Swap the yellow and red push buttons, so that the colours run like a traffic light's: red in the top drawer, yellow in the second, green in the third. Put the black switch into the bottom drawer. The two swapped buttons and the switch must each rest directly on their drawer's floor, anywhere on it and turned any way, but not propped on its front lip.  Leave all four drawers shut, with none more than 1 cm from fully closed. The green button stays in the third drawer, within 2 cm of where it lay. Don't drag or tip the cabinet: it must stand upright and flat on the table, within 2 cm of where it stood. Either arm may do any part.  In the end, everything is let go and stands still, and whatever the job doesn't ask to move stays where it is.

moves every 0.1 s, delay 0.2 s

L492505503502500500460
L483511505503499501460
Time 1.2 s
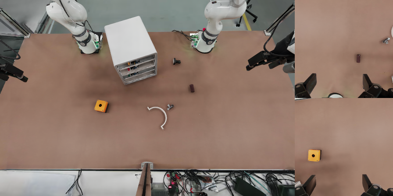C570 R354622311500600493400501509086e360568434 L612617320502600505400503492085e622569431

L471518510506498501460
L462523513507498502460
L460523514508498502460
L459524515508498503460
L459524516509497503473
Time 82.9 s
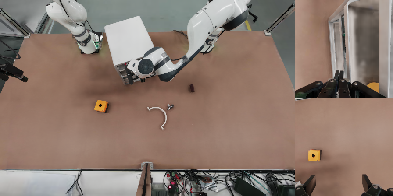C570 R354622311500600493400501509085e360568434 L482701365484589542475455586000e589602396

L501497520501496500500
L504496512502496500500
L507494504502496500500
L512490491503497500500
L518486478503497500500
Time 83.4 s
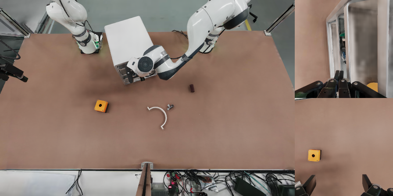C570 R354622311500600493400501509085e360568434 L481700367483590541474456586000e590601396

L520485472504497500500
L528477464505498502540
L533470461508498503540
L539462463510498504540
L543456466512498505540
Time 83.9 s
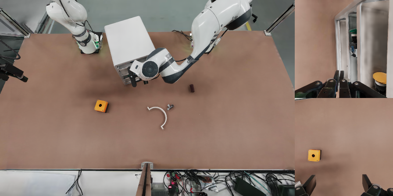C570 R354622311500600493400501509085e360568434 L488695358483589543473454585008e593601395

L541457471512499505540
L537458477512499506540
L526466485510499505535
L516474491508499505523
L504485498506499504511
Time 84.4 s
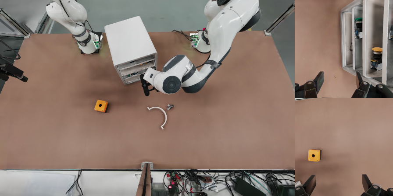C570 R354622311500600493400501509085e360568434 L506680344480583553474444579068e600601391

L496492503504500504500
L492497505504500503500
L491499506504499503500
L491499505503499503500
L491499504503499503500
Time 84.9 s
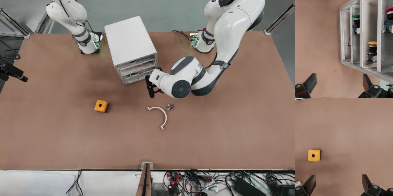C570 R354622311500600493400501509085e360568434 L511675341479581555475441577085e602601390

L493500503502499502500
L496500501
L498501499
L499501498
L500501498
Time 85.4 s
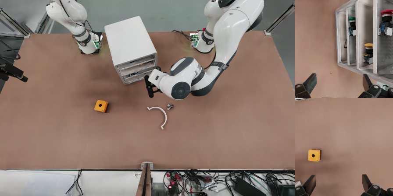C570 R354622311500600493400501509085e360568434 L508675343477578558476438575085e602602390

hold
hold
hold
hold
hold
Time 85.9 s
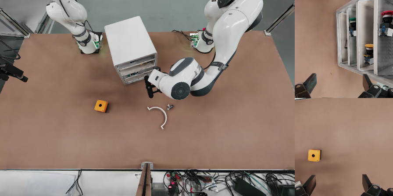C570 R354622311500600493400501509085e360568434 L508675342477579557475438575085e601602390

hold
hold
hold
hold
hold
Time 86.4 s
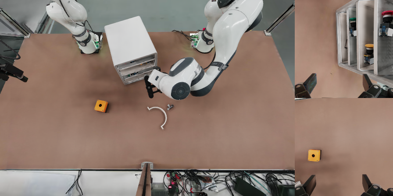C570 R354622311500600493400501509085e360568434 L508675342477579557475438575085e601602390

hold
hold
hold
hold
hold
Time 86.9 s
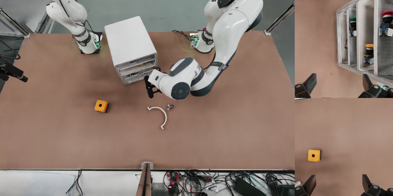C570 R354622311500600493400501509085e360568434 L508675342477579557475438575085e601602390

done
